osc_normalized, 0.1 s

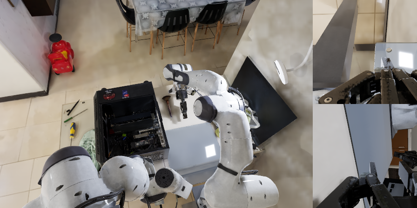R 467 -291 70, -92 7 -38, -37 13 92, 37. L 101 -146 25, 0 -27 -96, 100 0 -1, 0. Camera 4 0 1041, 52 -12 -85, -22 -98 0

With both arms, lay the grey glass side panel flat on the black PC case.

[-0.008, 0.000, -0.006, 0.031, 0.003, 0.017, 0.17, 0.000, 0.000, 0.000, 0.000, 0.000, 0.000, 1.00]
